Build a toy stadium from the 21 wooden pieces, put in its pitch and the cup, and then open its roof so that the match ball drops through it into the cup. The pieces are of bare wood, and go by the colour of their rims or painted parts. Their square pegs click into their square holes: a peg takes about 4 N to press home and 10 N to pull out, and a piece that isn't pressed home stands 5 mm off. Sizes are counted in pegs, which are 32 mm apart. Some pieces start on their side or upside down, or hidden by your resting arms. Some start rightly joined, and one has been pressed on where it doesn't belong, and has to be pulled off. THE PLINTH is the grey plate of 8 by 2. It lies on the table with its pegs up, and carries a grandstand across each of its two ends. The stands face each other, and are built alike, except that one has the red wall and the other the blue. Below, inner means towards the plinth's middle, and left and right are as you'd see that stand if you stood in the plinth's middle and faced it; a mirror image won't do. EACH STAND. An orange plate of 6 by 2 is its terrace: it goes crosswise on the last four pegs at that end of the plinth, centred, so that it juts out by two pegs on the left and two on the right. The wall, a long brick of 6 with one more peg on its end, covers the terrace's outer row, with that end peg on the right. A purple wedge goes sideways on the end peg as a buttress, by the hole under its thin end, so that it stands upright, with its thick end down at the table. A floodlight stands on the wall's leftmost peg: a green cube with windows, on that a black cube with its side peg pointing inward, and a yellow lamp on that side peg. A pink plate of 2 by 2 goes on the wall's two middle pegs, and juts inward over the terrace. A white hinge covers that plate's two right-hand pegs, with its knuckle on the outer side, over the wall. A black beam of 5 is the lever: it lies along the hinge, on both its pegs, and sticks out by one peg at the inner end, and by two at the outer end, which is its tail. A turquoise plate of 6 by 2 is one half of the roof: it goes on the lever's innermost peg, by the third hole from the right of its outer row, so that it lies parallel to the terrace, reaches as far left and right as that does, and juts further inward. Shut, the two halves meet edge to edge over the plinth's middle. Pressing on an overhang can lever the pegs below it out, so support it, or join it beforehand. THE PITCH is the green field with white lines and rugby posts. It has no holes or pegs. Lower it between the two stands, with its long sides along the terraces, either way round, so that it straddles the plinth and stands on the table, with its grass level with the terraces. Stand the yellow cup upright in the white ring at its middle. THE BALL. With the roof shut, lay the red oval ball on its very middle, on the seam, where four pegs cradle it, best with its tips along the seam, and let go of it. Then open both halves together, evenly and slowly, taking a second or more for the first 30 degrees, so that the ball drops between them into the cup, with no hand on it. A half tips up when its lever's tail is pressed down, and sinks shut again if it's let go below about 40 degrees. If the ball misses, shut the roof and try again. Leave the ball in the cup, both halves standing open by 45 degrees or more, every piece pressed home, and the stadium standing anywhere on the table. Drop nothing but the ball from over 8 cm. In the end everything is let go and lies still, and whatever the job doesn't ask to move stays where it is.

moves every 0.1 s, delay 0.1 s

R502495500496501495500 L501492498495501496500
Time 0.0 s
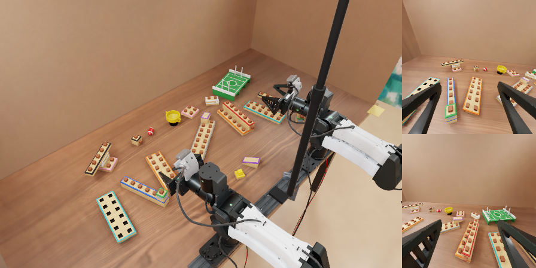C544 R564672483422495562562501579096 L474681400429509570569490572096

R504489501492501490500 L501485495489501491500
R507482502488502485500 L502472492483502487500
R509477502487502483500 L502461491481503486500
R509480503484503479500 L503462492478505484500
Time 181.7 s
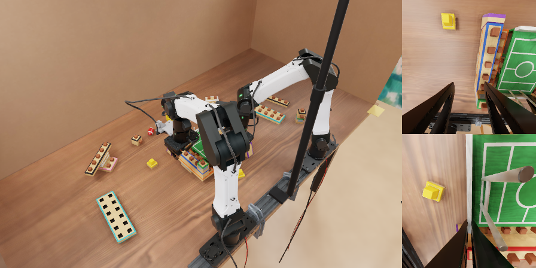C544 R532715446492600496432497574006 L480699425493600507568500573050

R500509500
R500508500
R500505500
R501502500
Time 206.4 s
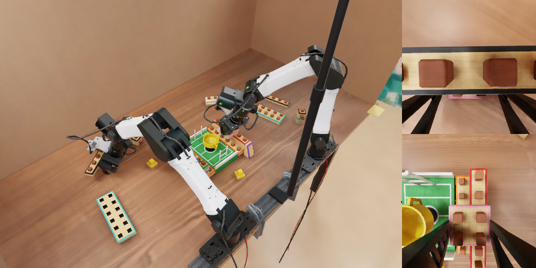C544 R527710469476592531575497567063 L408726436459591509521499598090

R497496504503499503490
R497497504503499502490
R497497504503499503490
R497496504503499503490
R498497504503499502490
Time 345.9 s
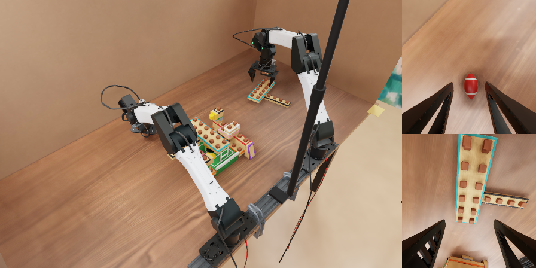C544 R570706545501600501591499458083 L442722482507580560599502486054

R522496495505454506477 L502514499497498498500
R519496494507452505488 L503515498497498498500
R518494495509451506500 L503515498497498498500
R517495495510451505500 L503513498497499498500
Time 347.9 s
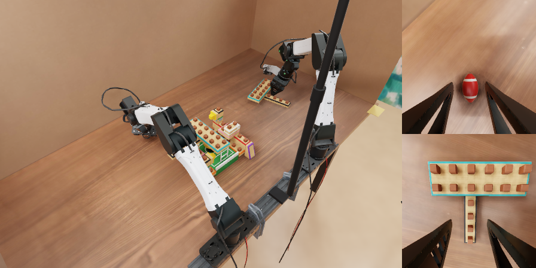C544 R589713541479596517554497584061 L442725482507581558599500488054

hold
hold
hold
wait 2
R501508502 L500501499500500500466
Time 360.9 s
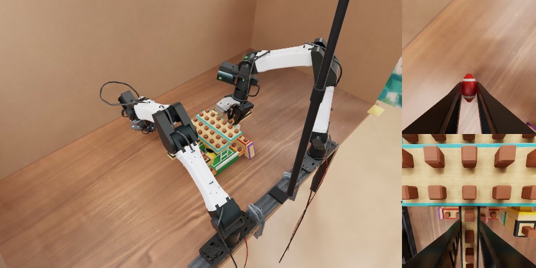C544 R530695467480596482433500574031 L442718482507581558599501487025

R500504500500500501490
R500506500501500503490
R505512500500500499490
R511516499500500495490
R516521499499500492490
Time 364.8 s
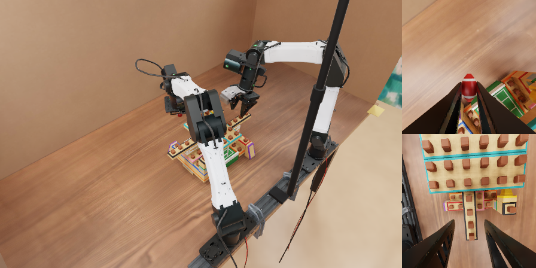C544 R534684470475596486441497581051 L478697481498590543599496513025

R530509527496547493500 L543452457500468507500
R532514526495550492500 L541452452503467508500
R530514526496551494500 L537457444506466508500
R529514525496552495500 L533462439509465509500
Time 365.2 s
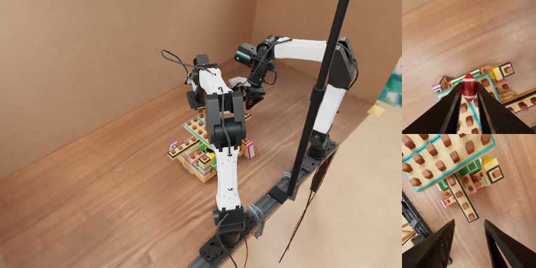C544 R543683479474596494481501598051 L498683470484590540593500536025

R531516523495553496500 L522485441511467508500
R531517523495553497500 L512504447512470507500
R530517520495549497500 L499517466510477506500
R528516517496546498500 L491520482507483505500
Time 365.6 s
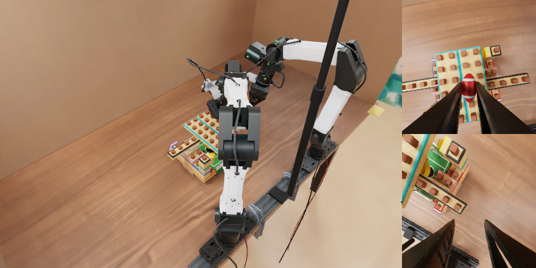C544 R552685485474596504531504595051 L511680455470585543582500557025

R522514515497539498500 L488510491505489505500
R517512515497534498500 L489502490502493504500
R511510511498523498500 L491497491502495504500
R509510507498515497500 L492496491501496504500
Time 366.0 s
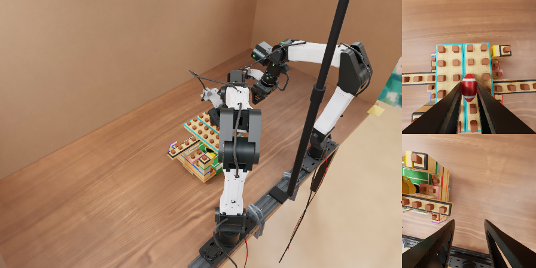C544 R557687489476596511563507577051 L510684454466583543577498564025

R507510503499509497500 L492496491501496504500
R506509503499506497500 L492496491501497504500
R506509502499504497500 L494496493501497503500
R506509502499503497500 L496496496501498502500
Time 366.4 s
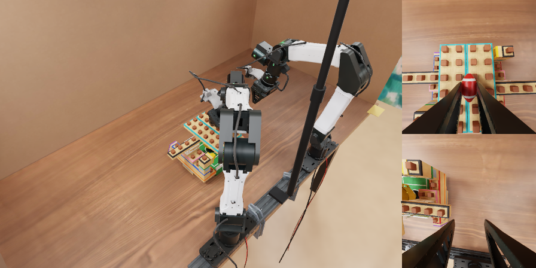C544 R557687490477597512568508572051 L509684452463582543575499566025

R505508502499503497500 L498498498
R503506501 L499500498
R501504501
R500504500
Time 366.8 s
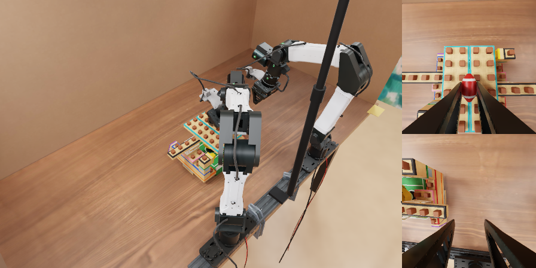C544 R559688490479597512571507571051 L508683452461581543574500567025

R500503500
R500502500
hold
hold
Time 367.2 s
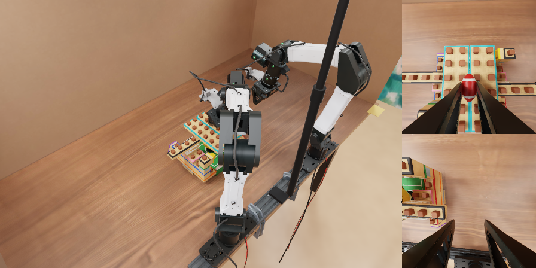C544 R559689490480597512571506570051 L508683452461581543574500567025

hold
L501503500
L501506500
L501509500
L502510501
L501509503
L501508503
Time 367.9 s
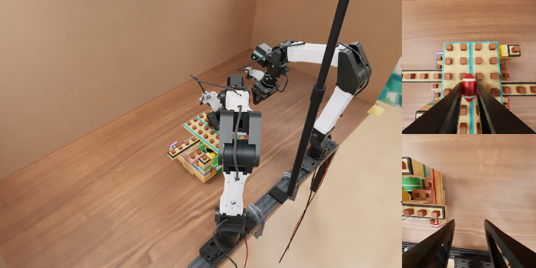C544 R559689490480597512571506570051 L508686451461582542574501567025

L501506503
L501505503
L501504502
L501503502
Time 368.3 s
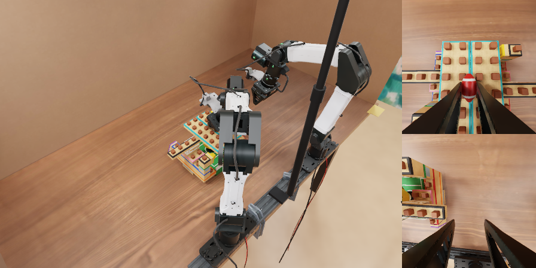C544 R559689490480597512571506570051 L508687451461581543574500567025

L501503502
L501503502
L501503502
L501503502
L501503501
L501503501
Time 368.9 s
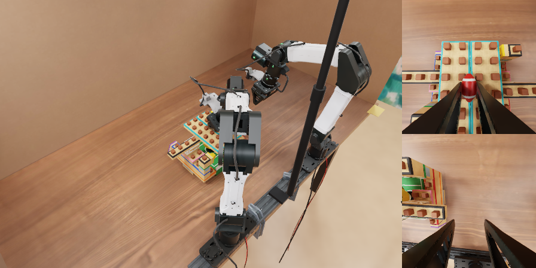C544 R559689490480597512571506570051 L508688451461581543574500567025

L501503501
L501502501
L501502501
L501502501
L501502501
L501502501
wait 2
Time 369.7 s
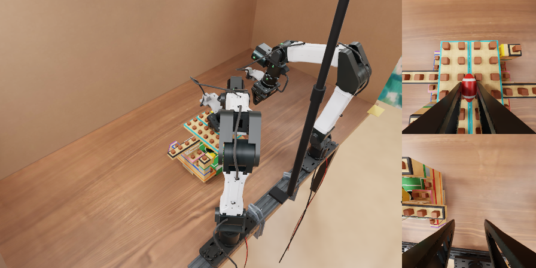C544 R559689490480597512571506570051 L508688451461581544574500567025

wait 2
L500500500500500500521
L499500500500500500521
L499499500500499500511
hold
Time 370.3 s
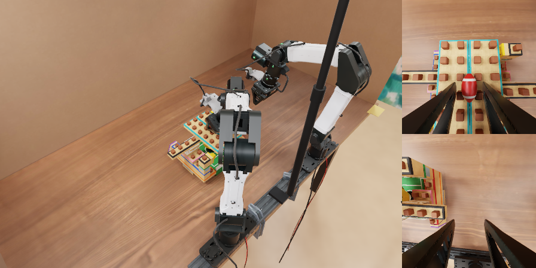C544 R559689490480597512571506570051 L508689451462582543575500567045

hold
L499498500
L499498500
L500498500
L500486503502500500500
L500474506504501500500
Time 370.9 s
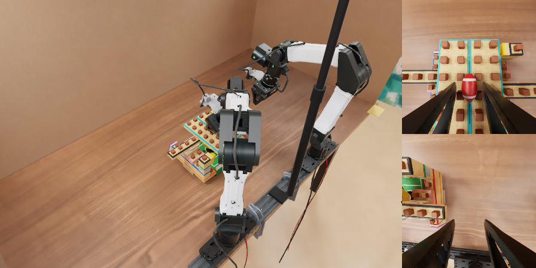C544 R559689490480597512571506570051 L508689451462582543574500567045

L500465508506501500500
L500464506506501500500
L500465503505501500500
L501464502505501500500
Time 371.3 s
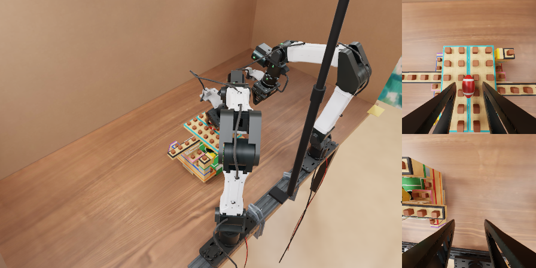C544 R559689490480597512571506570051 L508683452462582543574500567045

L501475500503501500500
L500487498501501500500
L500492497
L500492499
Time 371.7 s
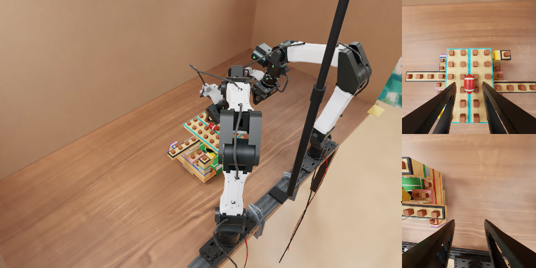C544 R559689490480597512571506570051 L508679452461582542574501567045

L500491500
L501491500
L501491500
L501491500
L500491500
L500492501
L500494501
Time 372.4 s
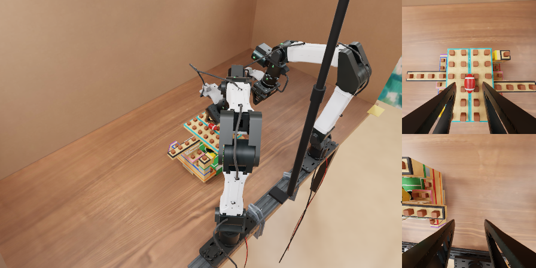C544 R559689490480597512571506570051 L508678451462582543574500567045

L501497501
hold
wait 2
R488493494500500498500 L487502496496499499500
R475486488500500497500 L474505491492499498500
